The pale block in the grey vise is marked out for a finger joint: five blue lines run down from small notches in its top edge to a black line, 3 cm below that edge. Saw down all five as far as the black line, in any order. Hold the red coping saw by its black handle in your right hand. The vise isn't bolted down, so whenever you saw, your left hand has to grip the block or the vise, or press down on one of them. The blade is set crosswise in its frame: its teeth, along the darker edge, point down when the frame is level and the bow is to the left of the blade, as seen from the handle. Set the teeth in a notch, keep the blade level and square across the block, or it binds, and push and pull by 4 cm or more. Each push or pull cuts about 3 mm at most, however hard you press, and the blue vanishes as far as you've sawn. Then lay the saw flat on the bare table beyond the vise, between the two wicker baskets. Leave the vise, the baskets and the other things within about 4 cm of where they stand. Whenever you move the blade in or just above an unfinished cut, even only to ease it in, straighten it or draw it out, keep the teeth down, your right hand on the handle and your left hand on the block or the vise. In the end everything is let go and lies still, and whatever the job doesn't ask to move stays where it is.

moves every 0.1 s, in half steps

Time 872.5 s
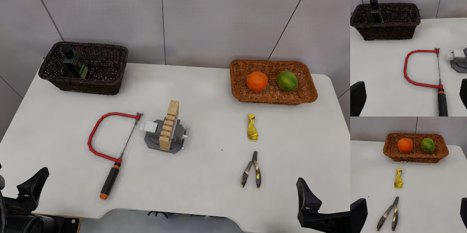C560 R575607279508547588600494494100 L424608288516550585599497484100

L511504517480506499470
L525510534458510497470
L536516550444514498483
L544520557440514498500
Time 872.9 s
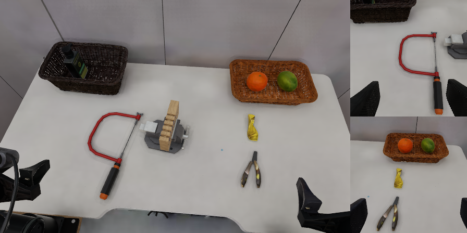C560 R575607279508547588600494494100 L427611293519569570598494480071

L552530558440512500500
L558538560440512500500
L562552558442510506500
L560562556443508510500
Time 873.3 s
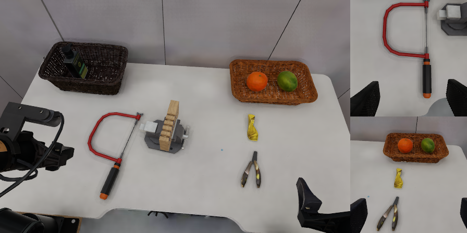C560 R575607279508547588600494494100 L436619302520590539596489476071

L568576547443508512500
L567586541443506516500
L568602529445506518500
L570612519445506520500
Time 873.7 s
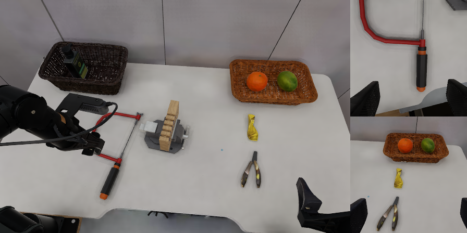C560 R575607279508547588600494494100 L446635308510599505596492475071

L565624505448506524500
L560630494448506528500
L542590493467502518500
L524546494485500509500
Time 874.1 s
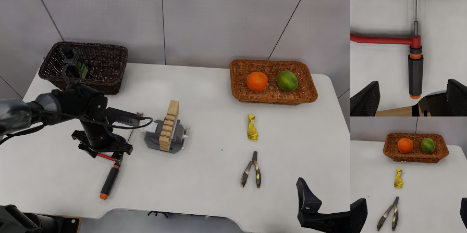C560 R575607279508547588600494494100 L453654308496598479596498472071

L512510499
L508502499
L506502500
L506502498
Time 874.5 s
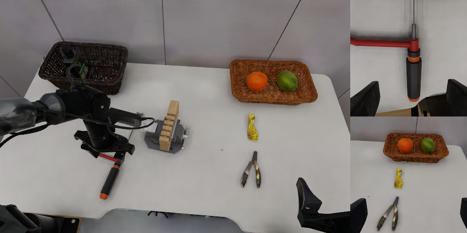C560 R575607279508547588600494494100 L454654308496598479596498472071

L506502498
hold
hold
hold
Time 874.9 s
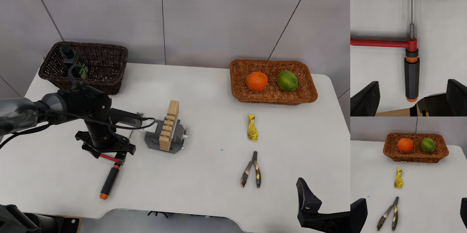C560 R575607279508547588600494494100 L455655308496598479596498473071

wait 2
L498522494500500500491
L497546486500500500491
L497566480500500500495
L494574476
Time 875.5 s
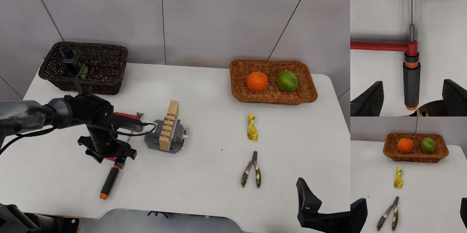C560 R575607279508547588600494494100 L455661306496598479596498473063

L494568478
L495558482
L495548484
L495542486
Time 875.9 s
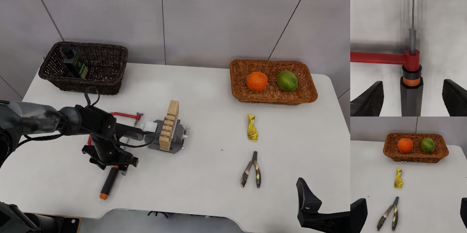C560 R575607279508547588600494494100 L455671304497598480597498475063

L495528488500504500460
L495514490498504500460
L493506492498504500460
L493504492498504502472
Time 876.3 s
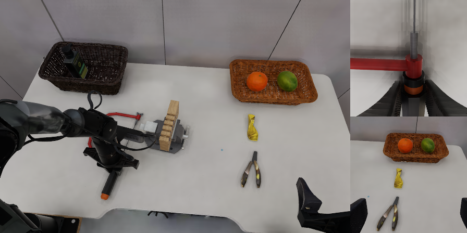C560 R575607279508547588600494494100 L455673304497598480597498474025

L493504492498504502477
L493504492498504502477
L493504492498504500477
L493504492
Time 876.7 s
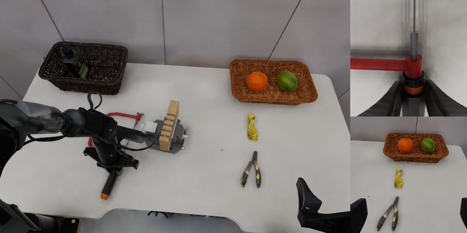C560 R575607279508547588600494494100 L455673304497598480596498474025

L495502492
L496502494
L496502494
L496502494
L498502496
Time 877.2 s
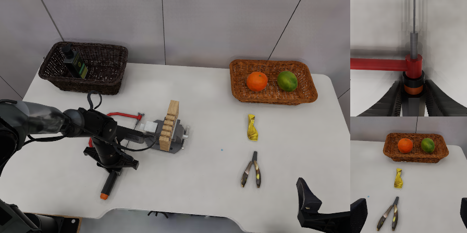C560 R575607279508547588600494494100 L455673304497598480596497472025

L498502496
L498502496
L498502496
L498502496
L498502496
L498502496
L498502496
L498502496
L498502496
R511476543502492478475 L506456494506488494490
R524452586503484458475 L513410489513476485490
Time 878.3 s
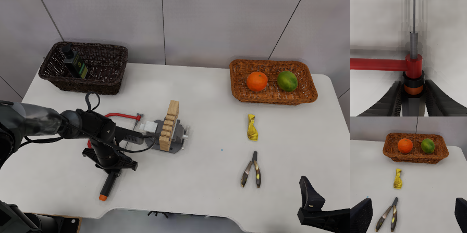C560 R576606282508547588599490496082 L454671302498598481596497474025

R519438621506474441487 L532378506519460479490
R505432632511468435500 L554366532522448472490
R481438630514464437500 L568372553518438473490
R465448627516460439500 L577374569516434473490
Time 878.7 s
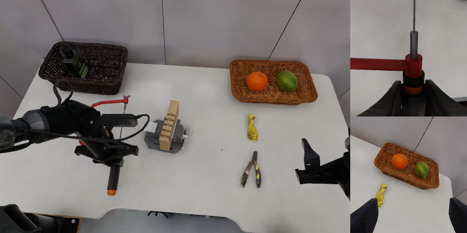C560 R576599302507543590590459513076 L461653306513599492599487500025

R442462618514454443500 L580382579512430473490
R426472614514452445500 L580386583510430471490
R409484603514448449500 L578394583506428472490
R397492596515444453500 L576398583502428474490
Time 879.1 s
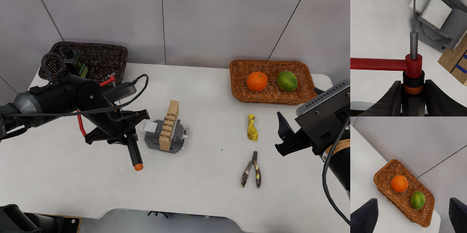C560 R565597320493538592567434532076 L473638318526596504590474536025

R384506582515442459500 L574410581496428474490
R375514571513440461500 L570418577494430474490
R366526556514436465500 L567430573490430475490
R361534544512436467500 L565436570488430477490
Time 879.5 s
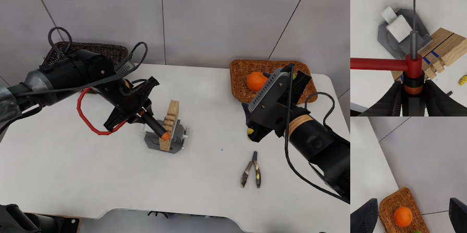C560 R545602331471538588539421547076 L483629330534594511566468568025

R358544526512434469500 L561448564484430477490
R355554512510432473500 L556456560484430479490
R355558494508430477500 L548470553483432481490
R356564482507430481500 L543478547481432483490
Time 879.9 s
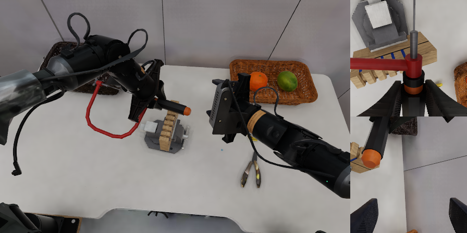C560 R522613333446543573506416554076 L492627338537592514532473591025

R403542483505452490500 L526478532487454489490
R447516492504474496500 L514476521495474492490
R482496499504492500500 L505472514504492496490
R490492503 L505472510506496498490
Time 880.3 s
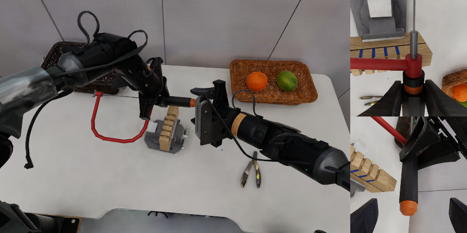C560 R514618331437544564495415553076 L494628340537592514518478596025

R492494503 L505472510506498498490
R494494504 L505470512506498498490
R496496504 L503476508
R498498502 L500486504
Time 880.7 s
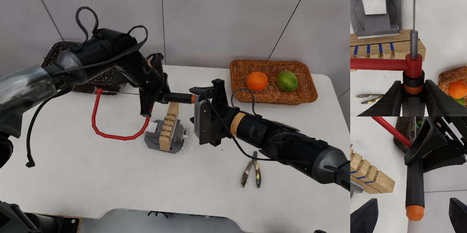C560 R513617331437544564495415552076 L495625341537591516517476596025

L498492502
L500494500
L500494500
L500494500
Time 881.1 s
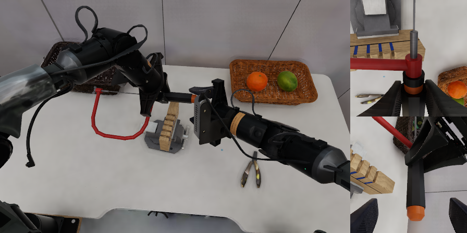C560 R513617331437543564495415552076 L495625341537591516517476596025

hold
hold
hold
hold
hold
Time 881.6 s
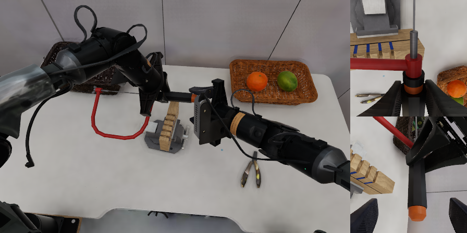C560 R513617331437543564495415552076 L495624341537591517517476596025

R483506519500498504485
R467514538501498510485
R461518545503498510492
R463516543503500508500
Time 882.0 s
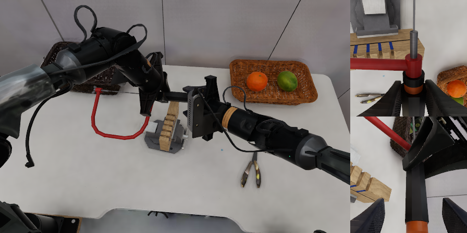C560 R508620336434541563498415552061 L495624341537591517517476596025

R468512532
R472510526
R481506515500500502460
R490502507500500502460
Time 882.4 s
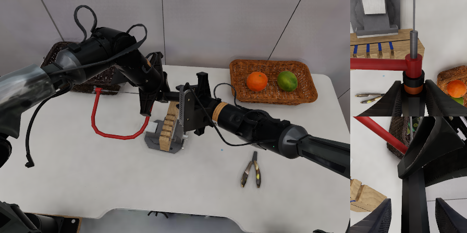C560 R504622341434540564499415552037 L495624341537591517517476596025

R496500500500500500460
R498498500502498500474
R498500500500498500477
R498500500500500500477
R498500500500500500477 L500502502500500498526
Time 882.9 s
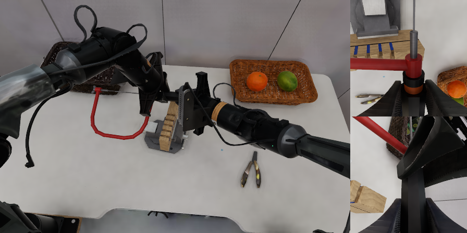C560 R504622341434540564499415552024 L494624341537591517517476595026

R500500498 L500500502500500498526
R500498498 L500500502500500498521
R500496498 L502504500
R500496498 L502504500
